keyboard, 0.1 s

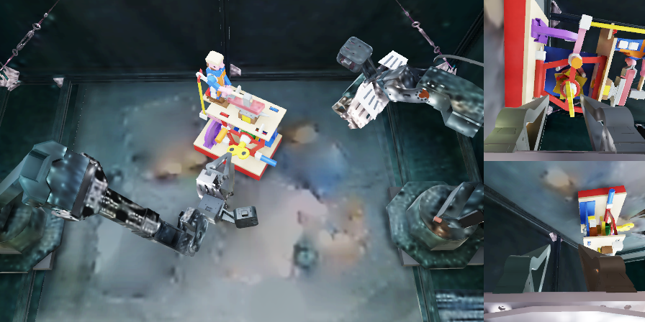R 210 730 508, -48 78 40, -61 2 -79, 37. L -19 871 438, 45 3 89, -12 -99 9, 40. Camera 961, 1 89 45, 100 -1 0

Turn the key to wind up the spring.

L> r1 k5 l10
